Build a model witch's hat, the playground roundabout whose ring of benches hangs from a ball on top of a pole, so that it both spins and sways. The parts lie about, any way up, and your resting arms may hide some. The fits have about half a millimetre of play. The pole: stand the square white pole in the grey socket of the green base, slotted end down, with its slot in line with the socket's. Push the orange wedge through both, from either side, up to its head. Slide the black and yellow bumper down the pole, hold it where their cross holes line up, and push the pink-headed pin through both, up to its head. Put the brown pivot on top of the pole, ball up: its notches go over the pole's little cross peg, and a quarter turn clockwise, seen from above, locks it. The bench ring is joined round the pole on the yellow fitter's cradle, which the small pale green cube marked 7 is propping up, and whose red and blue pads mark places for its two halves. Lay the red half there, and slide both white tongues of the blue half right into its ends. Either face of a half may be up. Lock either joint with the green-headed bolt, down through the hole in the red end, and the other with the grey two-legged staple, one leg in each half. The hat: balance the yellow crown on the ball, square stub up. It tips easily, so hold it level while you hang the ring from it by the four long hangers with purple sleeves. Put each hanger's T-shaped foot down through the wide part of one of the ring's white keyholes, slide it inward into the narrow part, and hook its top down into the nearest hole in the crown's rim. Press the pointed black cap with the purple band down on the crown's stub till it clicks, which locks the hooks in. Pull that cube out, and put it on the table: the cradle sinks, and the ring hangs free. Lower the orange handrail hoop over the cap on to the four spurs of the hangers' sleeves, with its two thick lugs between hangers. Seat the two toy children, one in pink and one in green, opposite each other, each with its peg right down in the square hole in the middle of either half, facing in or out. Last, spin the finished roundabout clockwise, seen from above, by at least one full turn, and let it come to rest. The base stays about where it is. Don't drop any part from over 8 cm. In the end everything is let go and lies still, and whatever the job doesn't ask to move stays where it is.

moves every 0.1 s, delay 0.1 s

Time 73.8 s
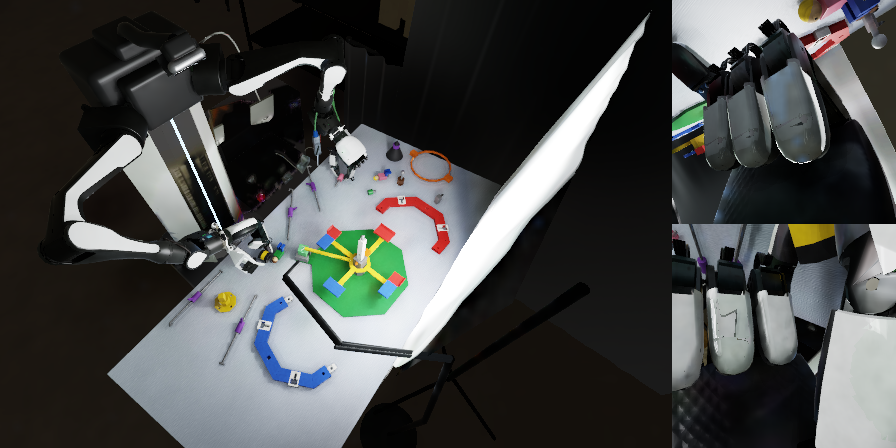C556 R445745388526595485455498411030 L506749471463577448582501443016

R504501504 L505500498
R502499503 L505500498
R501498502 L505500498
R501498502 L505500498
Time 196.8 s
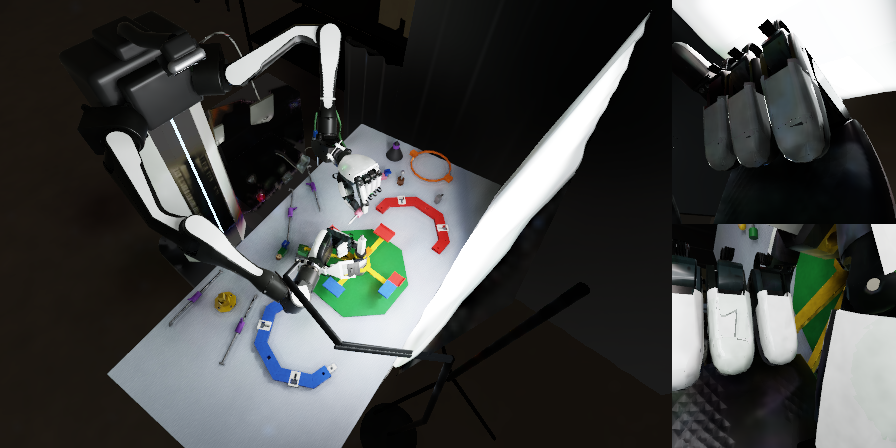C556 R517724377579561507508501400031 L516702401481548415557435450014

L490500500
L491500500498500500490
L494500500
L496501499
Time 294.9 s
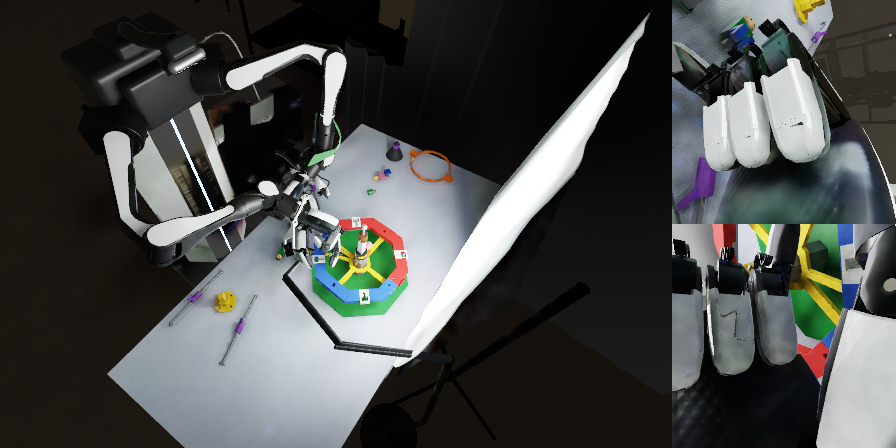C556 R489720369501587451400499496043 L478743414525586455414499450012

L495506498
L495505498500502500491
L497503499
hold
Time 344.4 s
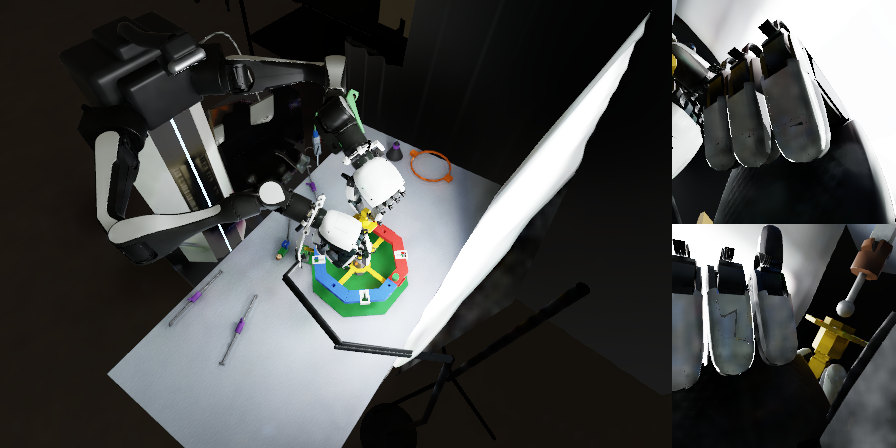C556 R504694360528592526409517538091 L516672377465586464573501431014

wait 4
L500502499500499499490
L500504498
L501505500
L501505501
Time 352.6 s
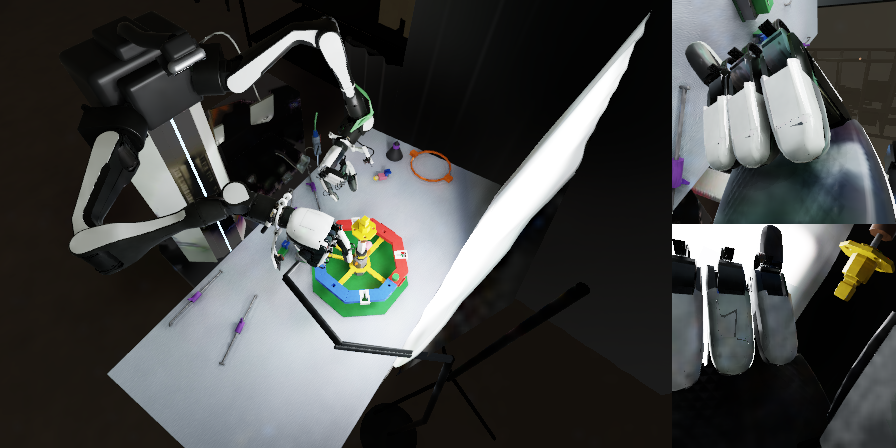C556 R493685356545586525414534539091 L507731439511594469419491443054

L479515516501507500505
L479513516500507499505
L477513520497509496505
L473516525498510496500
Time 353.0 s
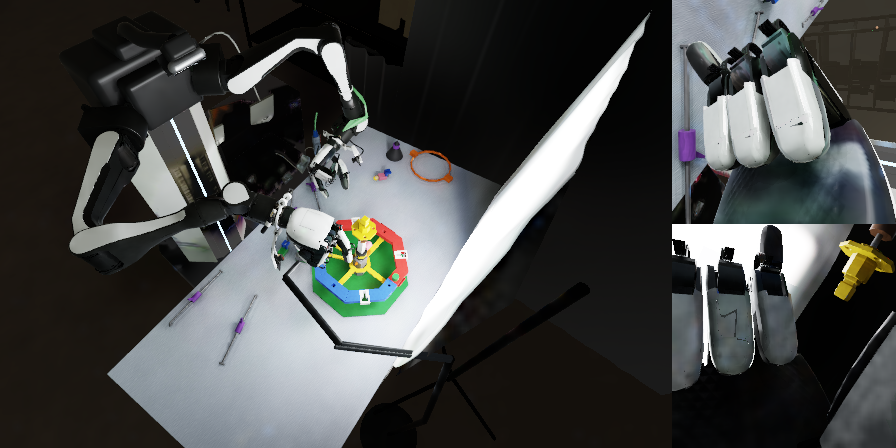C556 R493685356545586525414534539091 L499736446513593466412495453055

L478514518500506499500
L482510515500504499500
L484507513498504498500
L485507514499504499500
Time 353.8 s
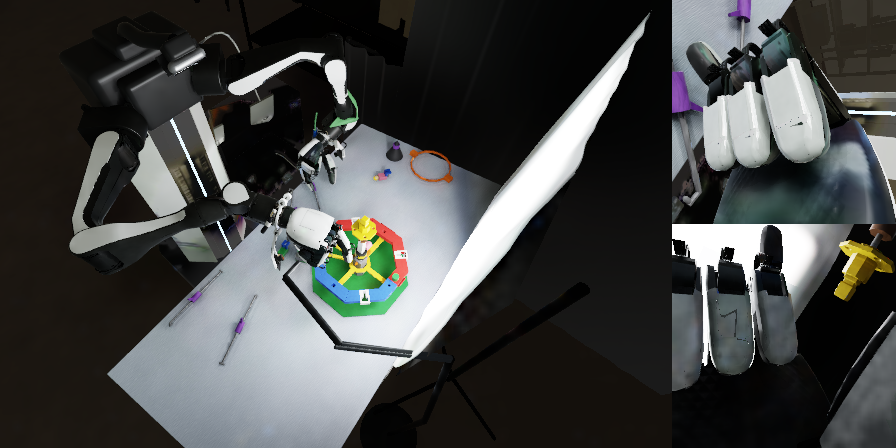C556 R493685356545586525414534539091 L488741457515590459406501467056

L492503506499502499500
L492504507
L493503507500502500500
L495502504
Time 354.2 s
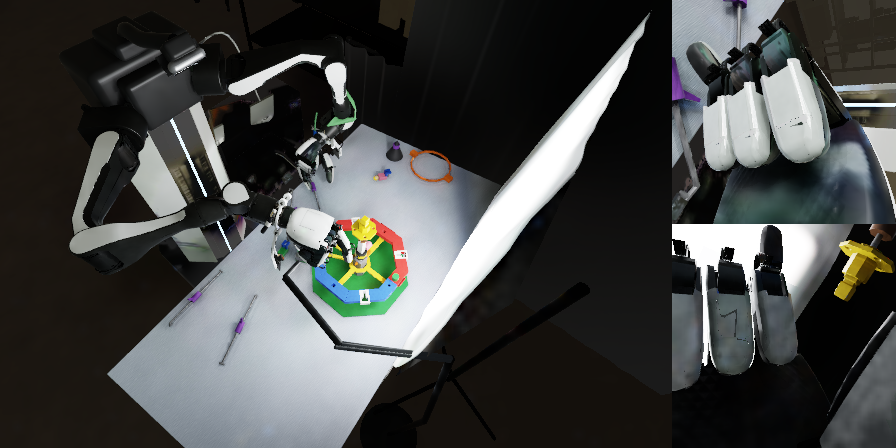C556 R493685356545586525414534539091 L486742459516589458405502469056

L497502502
hold
hold
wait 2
L497501497498502499486
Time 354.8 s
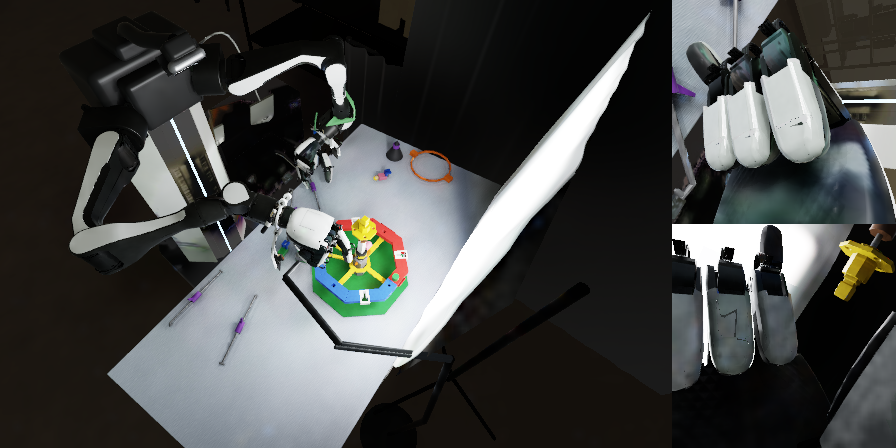C556 R493685356545586525414534539091 L485743460515589457405501470056

L494502495496504499486
L492505493496505500479
L492507492496504500483
L495506494497502499490
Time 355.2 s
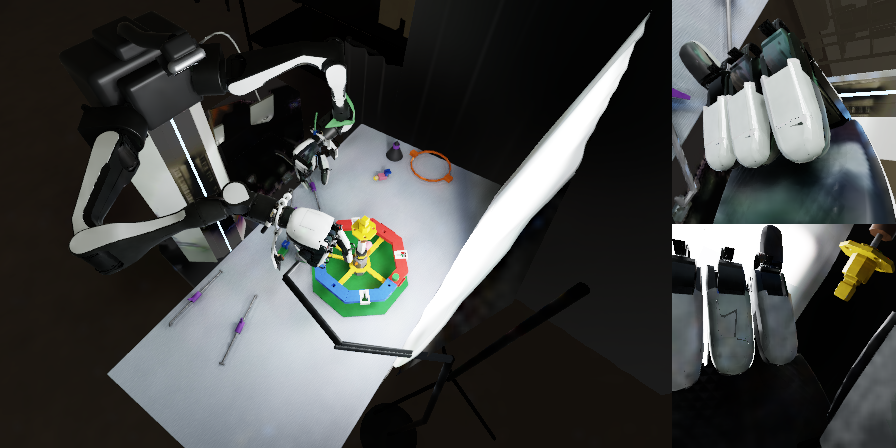C556 R493685356545586525414534539091 L483744458513587453403501475040

L497507498499501500494
L499508499
L500508499
L500508499
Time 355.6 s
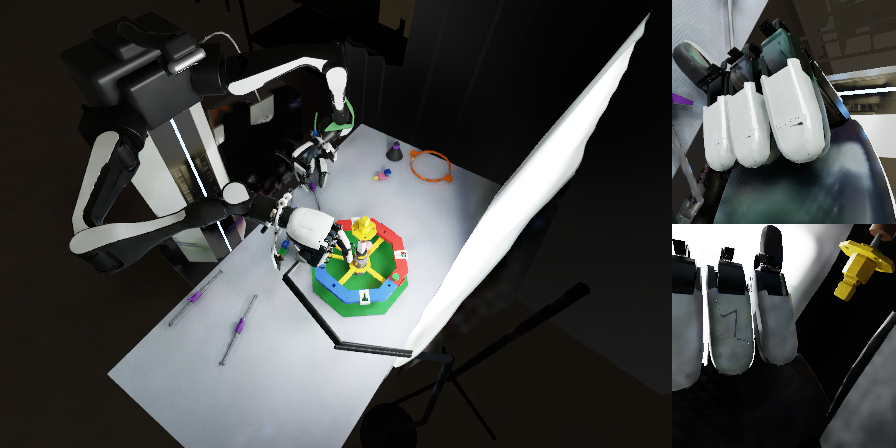C556 R493685356545586525414534539091 L482746457513587452403501476032

L499508499
L499508499
L499505499
L500503499
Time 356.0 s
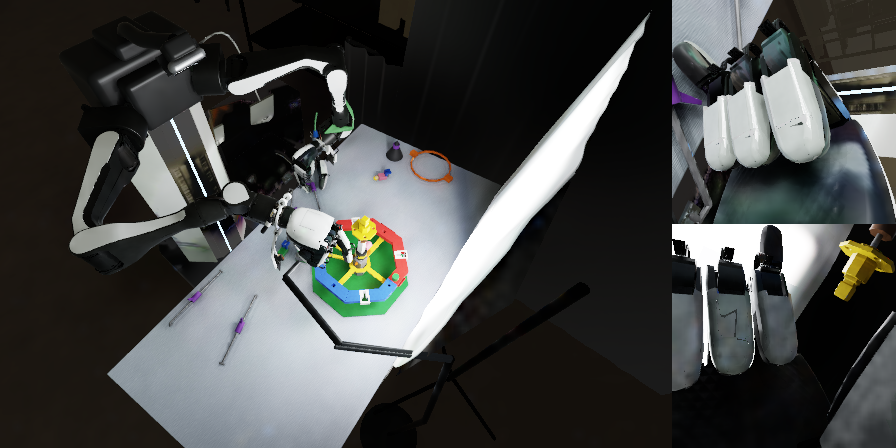C556 R493685356545586525414534539091 L482749457512586451403501477032

L499503499500499500470
L499503499500499500470
L498502499500500500483
L499501499500500500490
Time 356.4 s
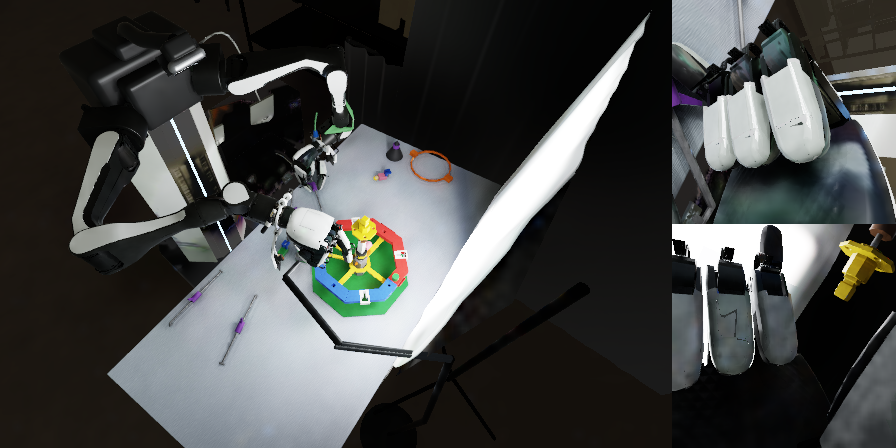C556 R493685356545586525414534539091 L482749457513586451403501476013

L500501499500500500490
L500501500500500500490
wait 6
R506496501496499503500 L502486498500498501490
R512493502493497507500 L503472496500497501490
R520488506491495508500 L509469487499492503490
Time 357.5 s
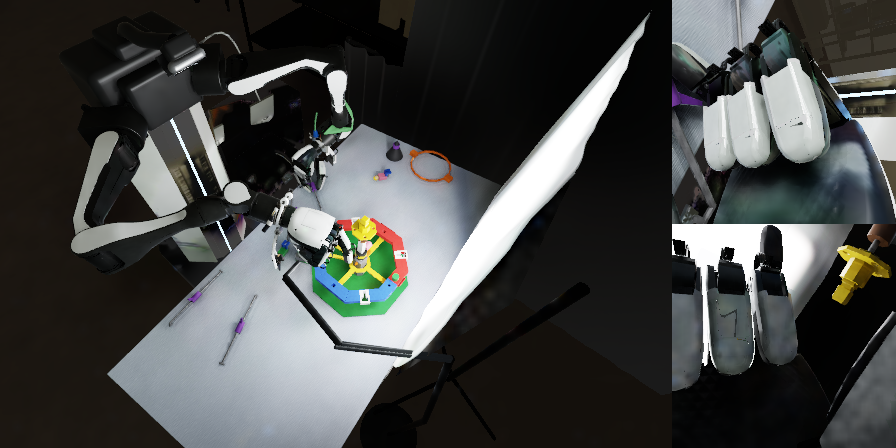C556 R494685356541588522413532537091 L481748457512587451403500475013

R524485508491494509500 L520470478498487504490
R519489508494496506500 L517480482498490503490
R520489509494496506500 L515479481497490504490
R520489508491495509500 L517477478497486506490
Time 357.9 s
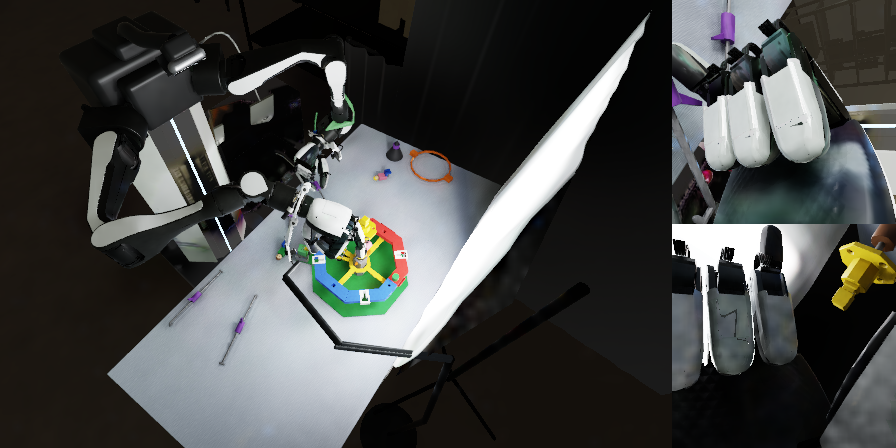C556 R500681357529595514407524527091 L486740451514587453408494461013

R516491507494497506500 L514480481497490504490
R517489510494496506500 L513478482496490505490
R518489509491494510500 L515475479495487508490
R515491507494496506500 L512479483495490505490
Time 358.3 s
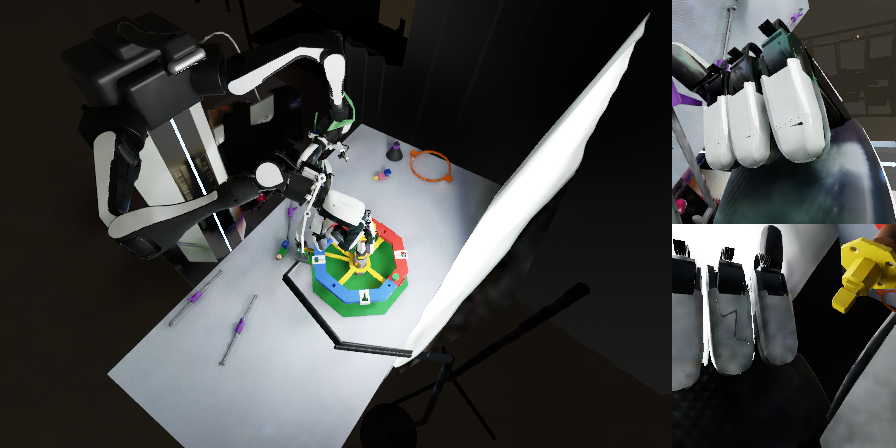C556 R505679358516599504403515519091 L490734444514588454417485446013

R516488509494496506500 L512477483495491505490
R516488508490494510500 L513474480494488508490
R520486509489494511500 L515468475491486509490
R522485512489494511500 L514467475490486510490
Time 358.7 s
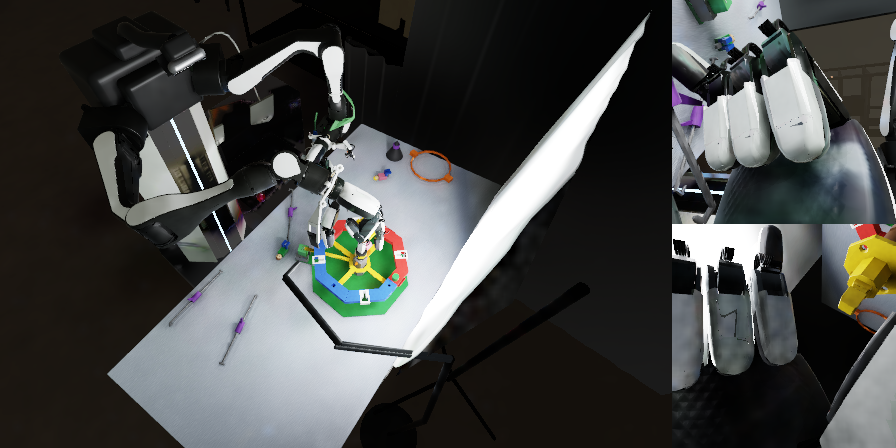C556 R511675358504600492401505511091 L495726436512586451430472434013

R522486514489494511500 L512469476489487510490
R521486515489494512500 L511470477489487510490
R520488515489493512500 L508474477489488511490
R519489514489494511500 L506476477488488512490
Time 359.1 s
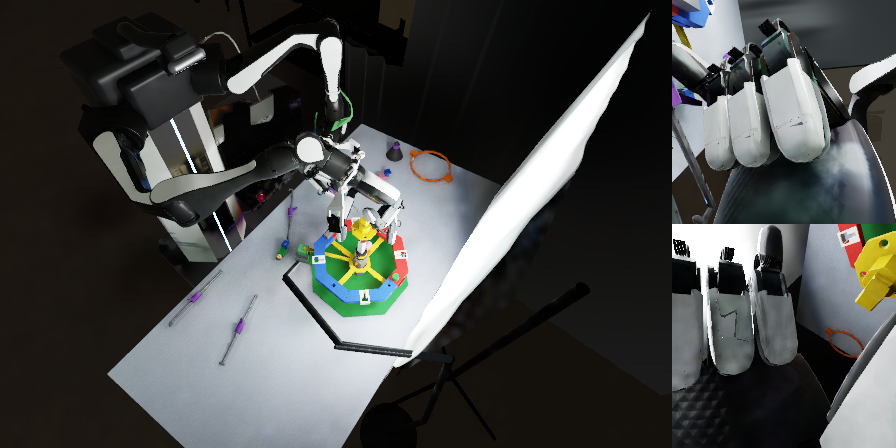C556 R518670360488596475401489502091 L499717427508581443450454427013

R518492514489494511500 L507480477489488512490
R517495513488494512500 L509483477490487512490
R516495513488494512500 L511487477491487513490
R515495514489494512500 L511490478492488513490
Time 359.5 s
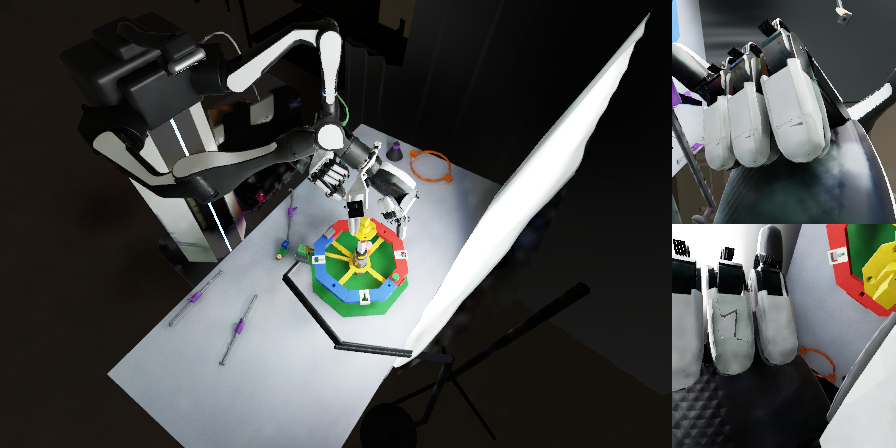C556 R524666361477587457404473496091 L503710418506575434472438427013

R509499513494497507500 L514493479494488513490
R504502512 L516496481496487514490
R501502507 L520498484496487515490
R500502502 L523498486497488515490
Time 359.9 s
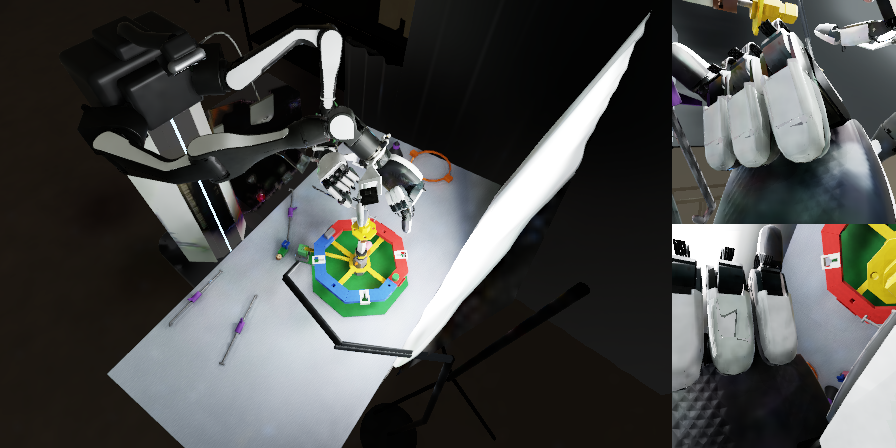C556 R527664365472581449407465494091 L509709410503571430499430429013

R499502499 L525497488497488514490
R499502499 L527495489496488513490
L528493490494488513490
L529492490494487513490
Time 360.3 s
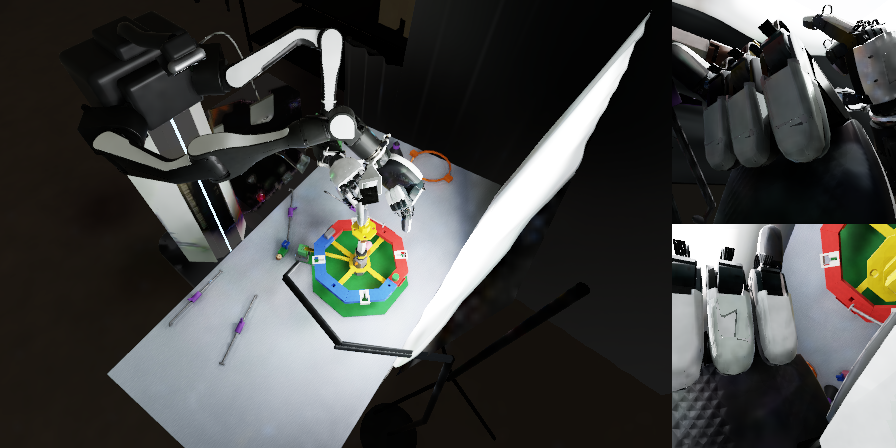C556 R527665365472581449407464494091 L517709405498569427527430434013

L531489490492487511490
L530486489491487511490
L531485488490486510490
L531484487489486509490
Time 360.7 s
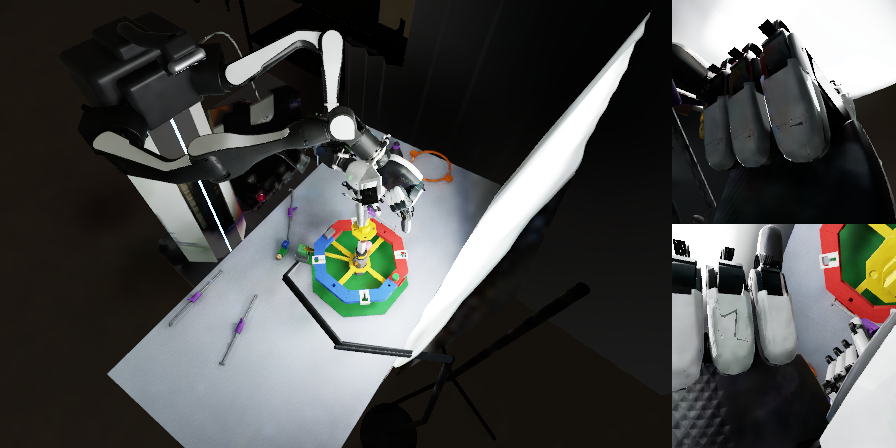C556 R527665365472581449407464494091 L528706400500561421551432447013

L529484486489485508490
L528485485489484507490
L523487483490484508490
L520489483491485509490
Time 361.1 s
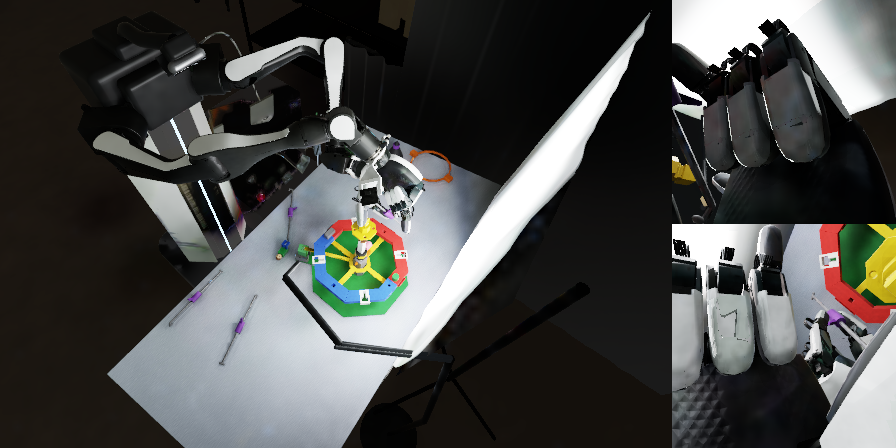C556 R527665365472581449407464494091 L538701394510550414568434469013

L515492481491485511490
L513494481493485512490
L506497479495487513490
L500497477495488514490
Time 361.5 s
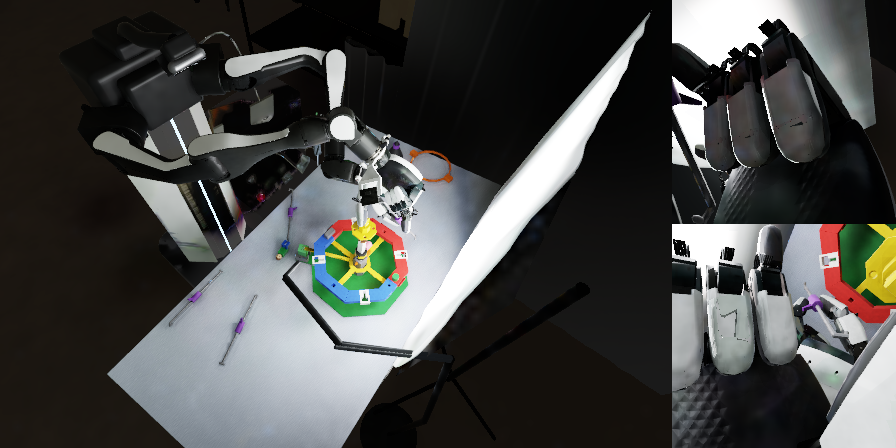C556 R527665365472581449407464494091 L544699387520546413583445490013

L496499479497490513490
L494499483498493511490
L496499488499495508490
L498502495499496504490
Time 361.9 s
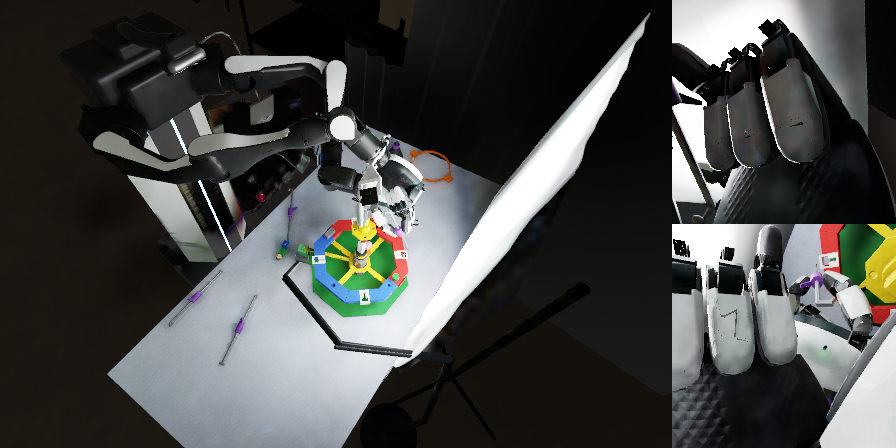C556 R527665365472581449407464494091 L541700380521547414592460501013

L500504500500497501490
L501507503
L501507503
L501508504501498501490
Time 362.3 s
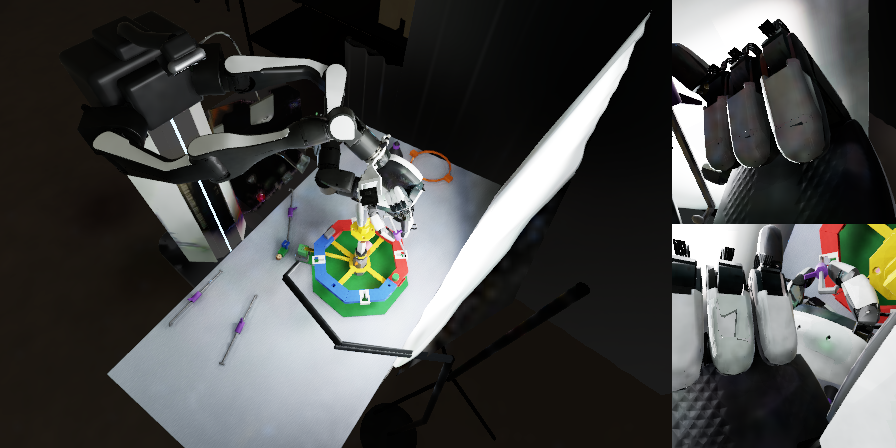C556 R527665365472581449407464494091 L540701378521547414593463503013

L501507503
L502505504
L503503504
L503501504
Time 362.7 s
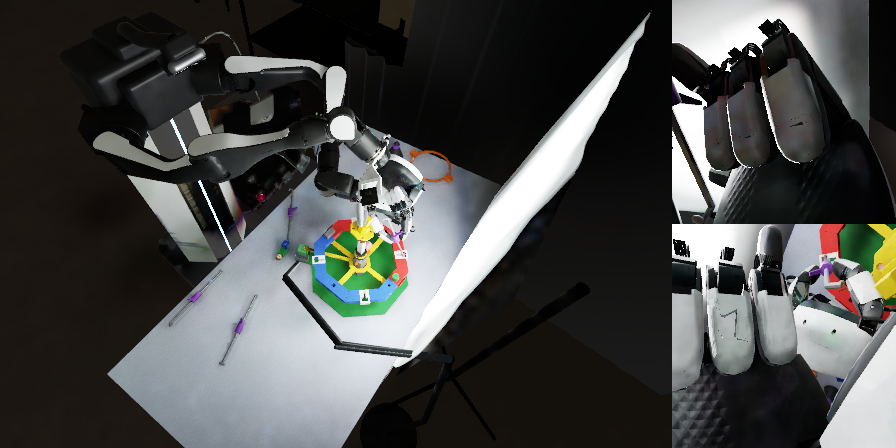C556 R527665365472581449407464494091 L539703377521547414593464503013

L504501505
L503500505
L503500505
L503500504
L503500503
L502500501
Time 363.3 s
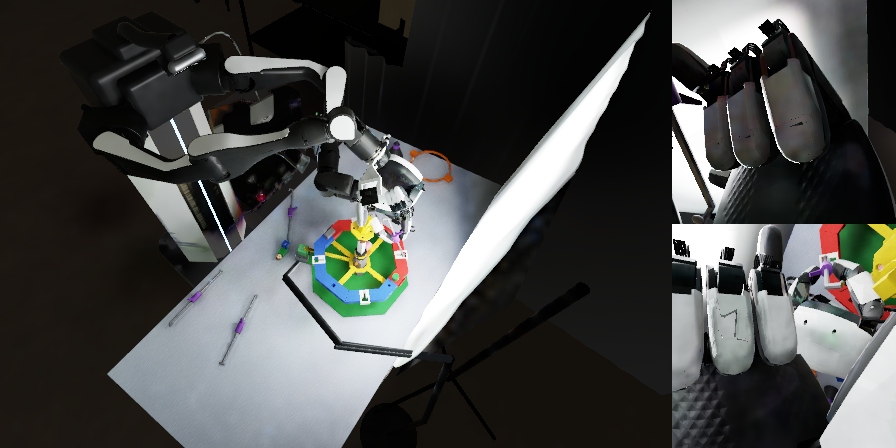C556 R527665365472581449407464494091 L539703378522547415593464504013

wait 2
L507495508499501500490
R500500501 L513490516499502500490
R495502502496501500500 L521494527503503502490
R490505502492502500500 L525499534506503504490
R491506502493500500500 L520500528505502504490
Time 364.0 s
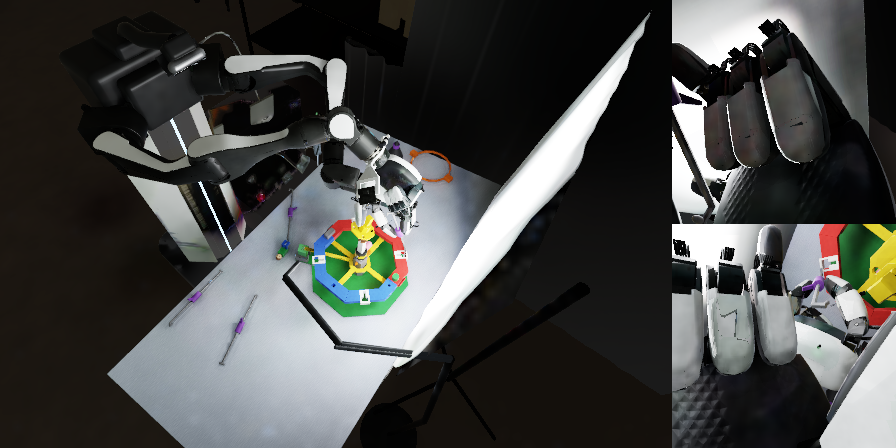C556 R526665365471580447406465498091 L543703383517550415594466498013

R489508504491500500500 L516496530502503506490
R486507504488502500500 L512494534501505509490
R488507505489501501500 L509494532500504509490
R488509507490501501500 L508495536501502506490
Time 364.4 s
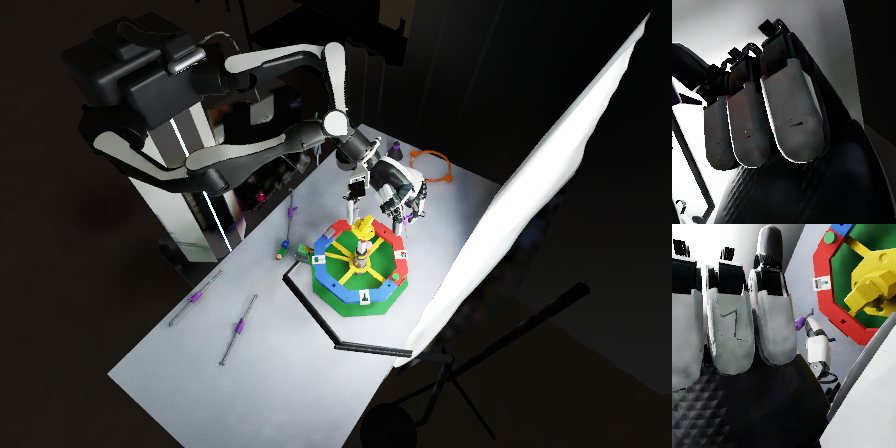C556 R521667366470572438406466506091 L547703393505555417597476491013

R487508507490501500500 L503498535503503504490
R488507506490501500500 L498500531504504504490
R491507504493501500500 L499500523503502503490
R496504503497500500500 L497500518501502503490
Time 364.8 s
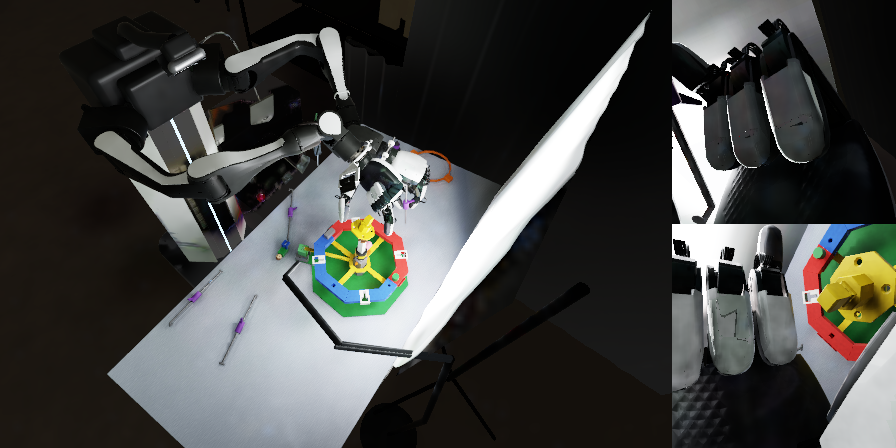C556 R517669369469564430406467512091 L549702405499559419597482486013

R499502501 L494500514500503504490
L493501512500503504490
L496500511500502503490
L496500510
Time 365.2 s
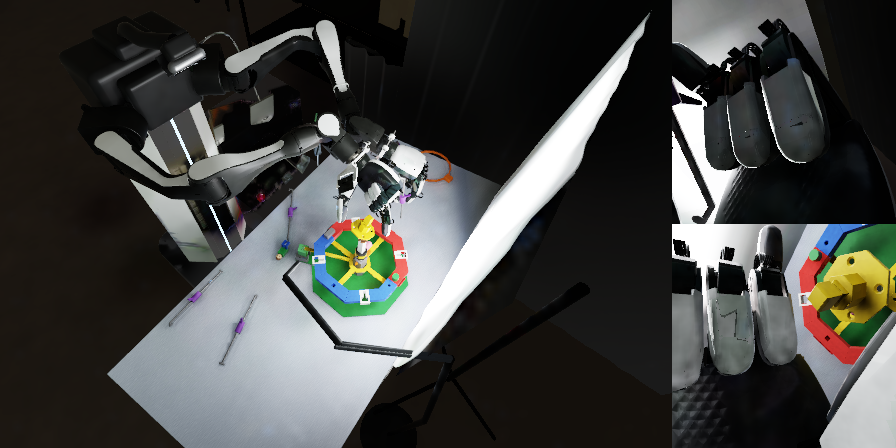C556 R516670369468563429407467512091 L547703410493559419598487482013

L496500508500501502490
L496501508501502502490
L496500507501502502490
L497500506
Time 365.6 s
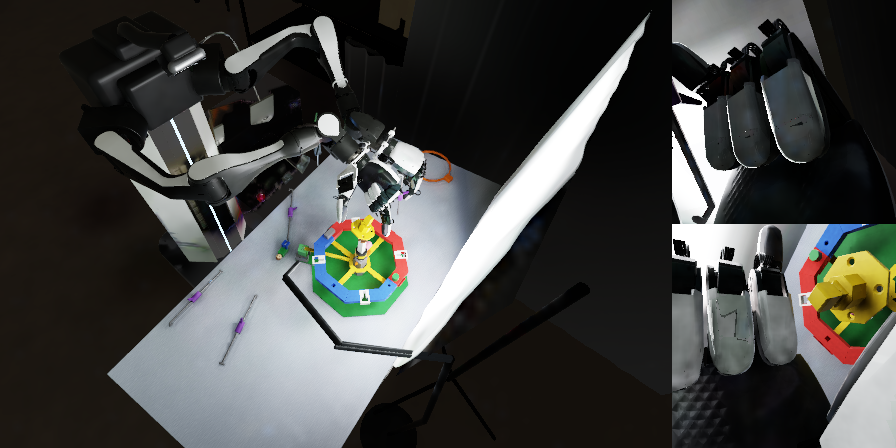C556 R516670369468563429406467512091 L545703413490559420597490480013

L498499503
hold
hold
hold
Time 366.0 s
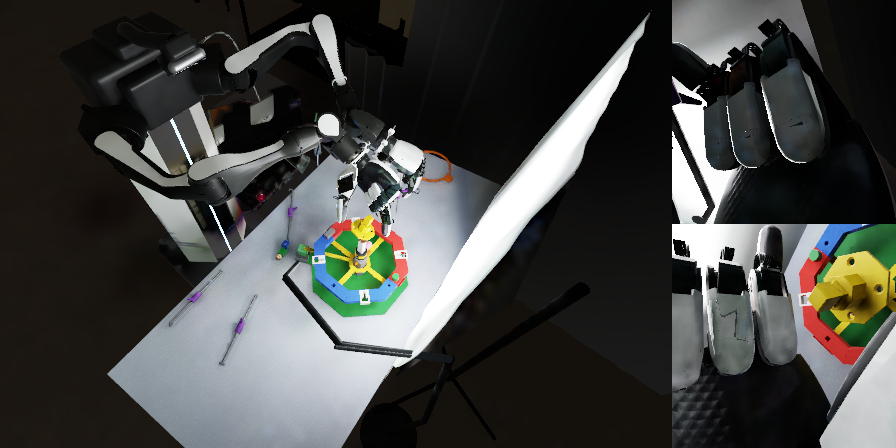C556 R516670369468563429406467512091 L545703414489560420597491480013

hold
R505503514502498497481
R510506528503496493481
R509504523502496495487
R507514527502494498478
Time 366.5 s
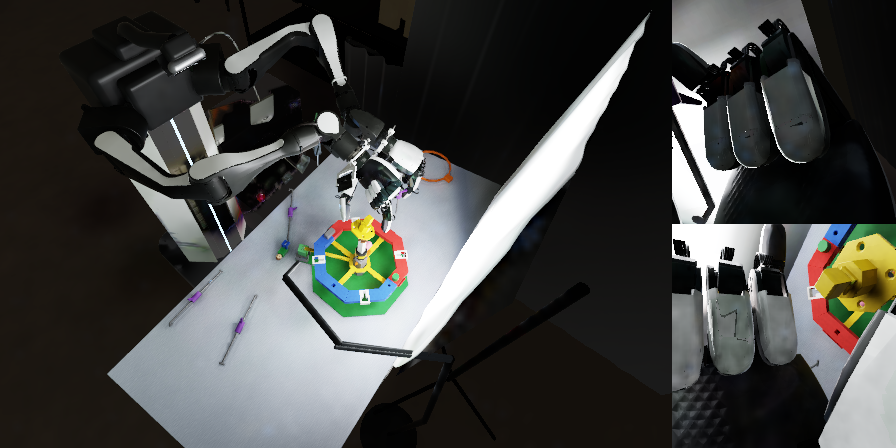C556 R518671373473566430405473511079 L545703414489560420597491480013

R505521526502495498482
R503519519501496499489
R500521512499497501483
R499521508497499502486
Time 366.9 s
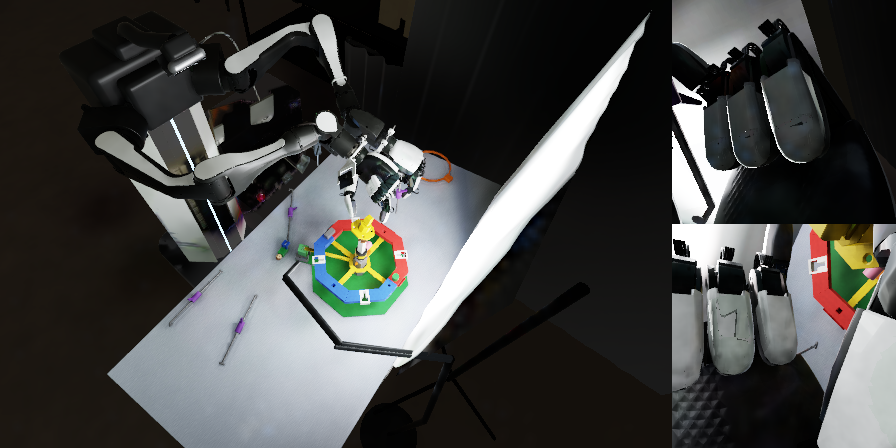C556 R519677380478568430403475506058 L545703414489560420597491480013

R499521506497499502491
R499516506
R499511500
R498508495
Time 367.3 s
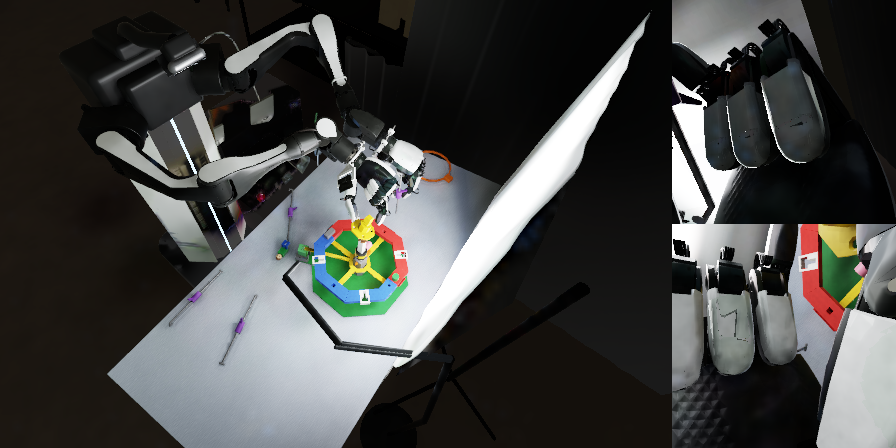C556 R519683382478566428404473506047 L545703414489560420597491480013

R498506493
R498506491
R498507491
R498507492
